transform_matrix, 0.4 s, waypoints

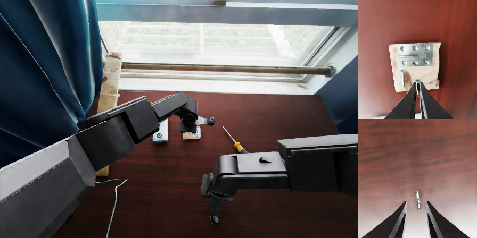R 285 -92 24, -1 -1 -100, 19 98 -1, 28. L 534 1 31, -1 -1 -100, -100 5 1, 5. Base. Camera 217 24 684, 50 3 -87, 2 -100 -2
right matrix: -0.981 0.191 -0.008 0.285 0.192 0.981 -0.008 -0.092 0.006 -0.009 -1.000 0.024; gripper: 0.028
left matrix: -0.048 -0.999 -0.010 0.534 -0.999 0.048 -0.006 0.001 0.006 0.010 -1.000 0.031; gripper: 0.005
base: 0.000 0.000 0.000

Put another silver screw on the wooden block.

right matrix: -0.982 0.191 -0.011 0.289 0.191 0.982 -0.004 -0.086 0.010 -0.006 -1.000 0.020; gripper: 0.029
left matrix: -0.062 -0.998 -0.002 0.538 -0.998 0.062 -0.017 -0.007 0.017 0.001 -1.000 0.029; gripper: 0.000
